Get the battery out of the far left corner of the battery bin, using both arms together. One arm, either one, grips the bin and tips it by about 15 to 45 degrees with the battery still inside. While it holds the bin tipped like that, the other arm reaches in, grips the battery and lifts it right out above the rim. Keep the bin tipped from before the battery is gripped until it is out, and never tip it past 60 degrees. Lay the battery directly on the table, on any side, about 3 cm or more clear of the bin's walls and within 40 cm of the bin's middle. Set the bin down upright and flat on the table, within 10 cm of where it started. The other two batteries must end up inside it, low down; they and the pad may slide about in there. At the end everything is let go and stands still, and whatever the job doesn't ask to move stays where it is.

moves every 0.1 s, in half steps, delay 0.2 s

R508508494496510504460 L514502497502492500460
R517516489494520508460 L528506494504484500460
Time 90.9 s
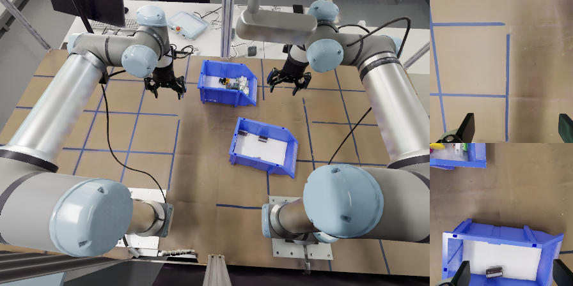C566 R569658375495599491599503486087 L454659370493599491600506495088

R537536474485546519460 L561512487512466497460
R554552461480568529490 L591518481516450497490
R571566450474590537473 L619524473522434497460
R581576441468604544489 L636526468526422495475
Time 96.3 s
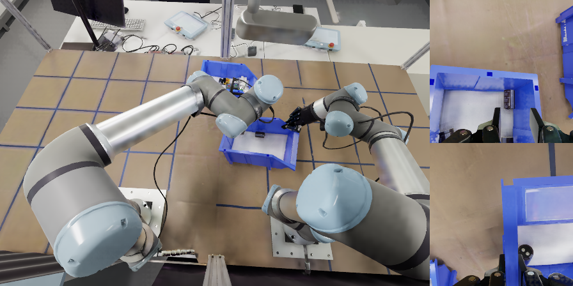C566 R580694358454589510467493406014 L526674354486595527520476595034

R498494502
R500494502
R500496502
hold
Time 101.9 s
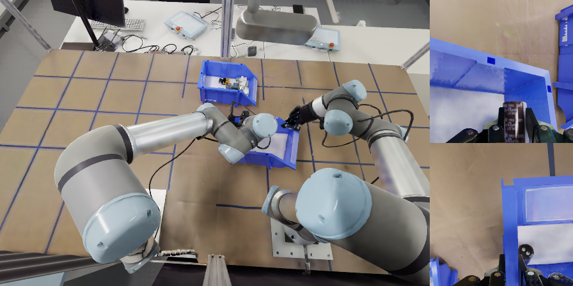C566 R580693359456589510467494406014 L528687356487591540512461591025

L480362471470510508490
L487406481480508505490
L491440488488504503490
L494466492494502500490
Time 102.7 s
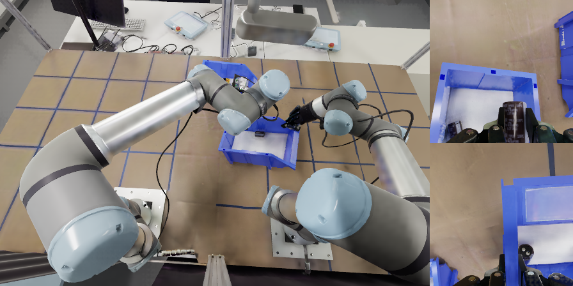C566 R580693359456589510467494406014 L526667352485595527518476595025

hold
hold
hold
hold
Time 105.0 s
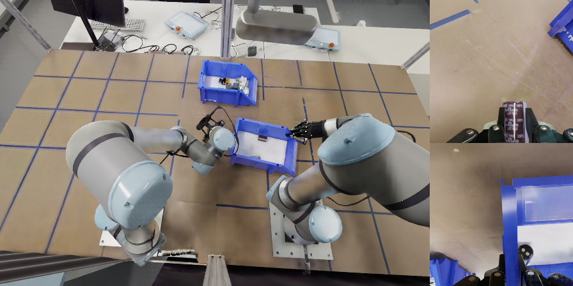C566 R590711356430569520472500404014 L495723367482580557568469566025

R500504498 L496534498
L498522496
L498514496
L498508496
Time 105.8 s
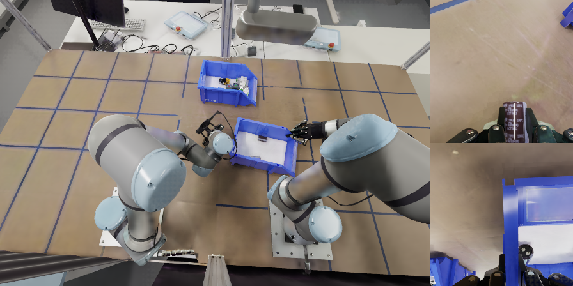C566 R590712356429567521472500404014 L495728367482580557568469566025

hold
hold
hold
R500500502500500500531 L500500500500500500521
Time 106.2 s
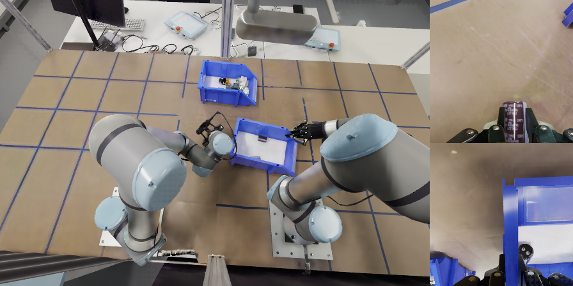C566 R590712355429567521472500404014 L495729367482581556568469566025

R502500500500500500531 L500498500500500500521
R510492499500500500531 L504490494500500500521
R518484497500500500531 L505480486500500500521
R534464492500500500521 L509452475500500500519
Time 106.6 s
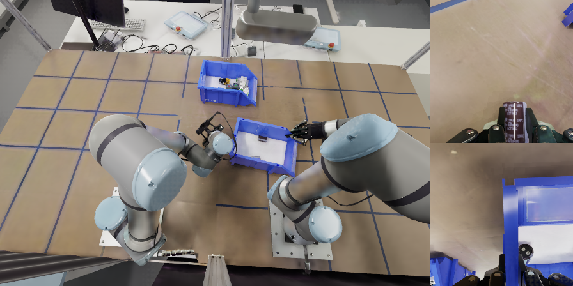C566 R590712355429567521472500404024 L495729367482581556568469566027

R549446487500500498505 L512424467
R555420485 L512394467
R559400483 L510372469
R549400485 L509378475
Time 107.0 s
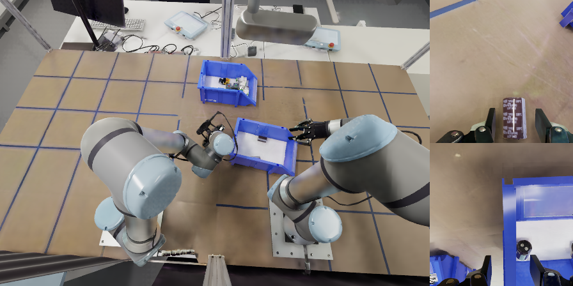C566 R594707354429567521472500404045 L495723363481581556568470566046

R539408488 L507390484
R526434493 L505422490
R516456495 L504448494
R508476498 L504470498
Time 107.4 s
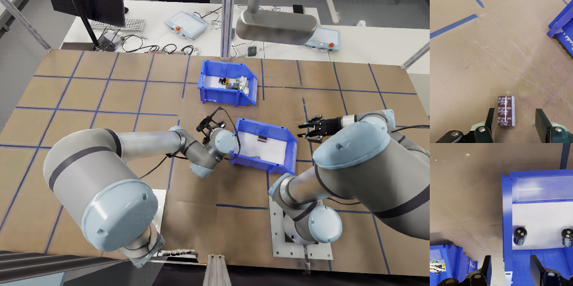C566 R599696353429567520472500404045 L496709361481581556568470566046

R504486500 L502482500
R504492500 L502488500
R502496500 L502492502
L502494502
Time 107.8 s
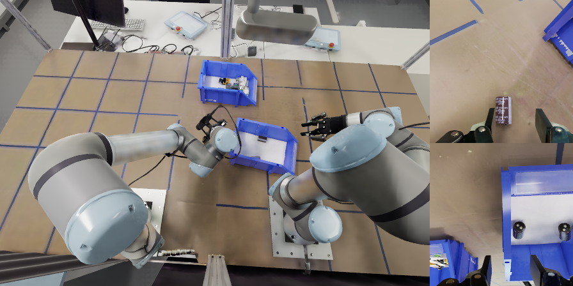C566 R600693353429567520472500404045 L496706360481581556568470566046

L502496502
hold
hold
hold
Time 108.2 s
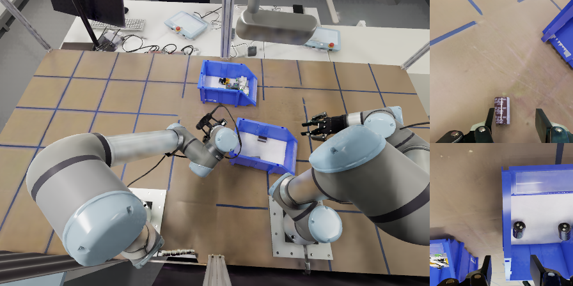C566 R600693353429568521472500404045 L497706360482581556568469566046

hold
hold
hold
hold
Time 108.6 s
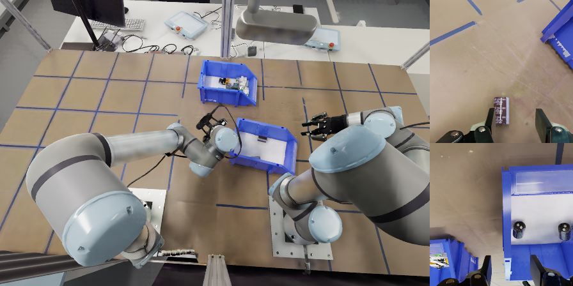C566 R600693353429568521472500404045 L497705360482580556568469566046

hold
hold
hold
hold
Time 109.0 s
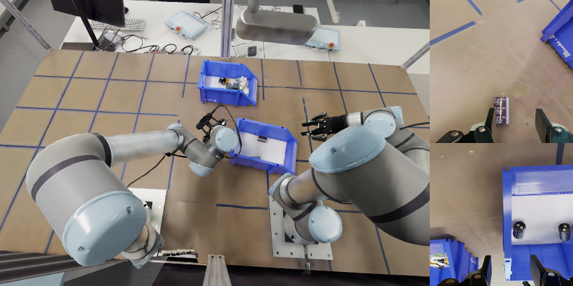C566 R600693353429568521472500404045 L497705360482580556568469566046

hold
hold
hold
hold
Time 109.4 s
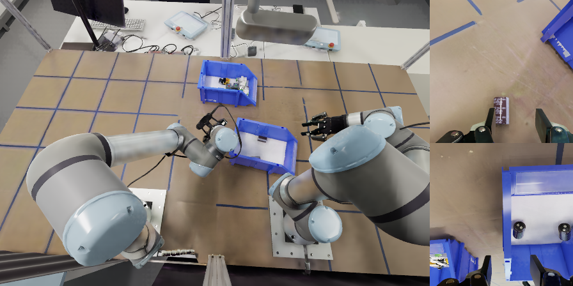C566 R600693353429568521472500404045 L497706360482580556568469566046

done
